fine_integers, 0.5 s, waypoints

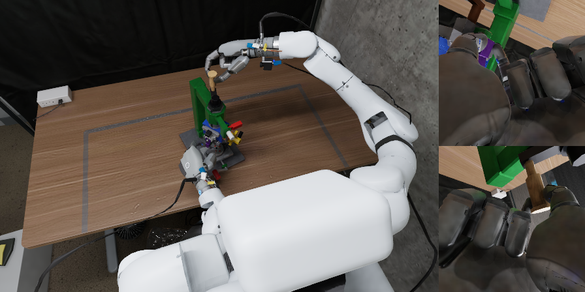R 547 -34 382, -23 60 -77, -93 -36 0, 18, tips -59 -150 230, -57 -177 232, -30 -144 134, -9 -147 131, 10 -154 122. L 449 18 151, 60 -52 -61, 66 75 1, 9, tips -56 159 219, -57 179 222, -30 153 127, -9 155 124, 10 161 115. Camera -82 119 993, 52 -14 -84, -27 -96 0
54661,-3364,38233,-21758,14939,7947,1782,-5897,-15006,22997,-5739,-17745,23169,-2984,-14433,13404,-907,-14697,13054,1015,-15353,12232,44879,1752,15143,7974,21065,-3818,895,-5569,15870,21930,-5703,17896,22246,-2993,15326,12725,-905,15493,12382,1018,16095,11540

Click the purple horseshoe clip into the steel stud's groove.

54662,-3367,38232,-21763,14913,7965,796,-5899,-15002,22998,-5741,-17746,23170,-2985,-14434,13403,-907,-14698,13053,1014,-15354,12232,45274,1773,16530,7855,20840,-3736,0,-5593,15829,21952,-5693,17874,22237,-2993,15326,12725,-910,15502,12369,1018,16096,11539
